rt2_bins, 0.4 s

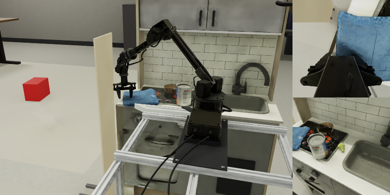R 366 -232 22, -3 0 -100, -93 -35 3, 42. Camera -27 819 451, 25 -90 -37, -96 -27 0

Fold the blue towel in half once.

0 128 128 129 129 129 128 86
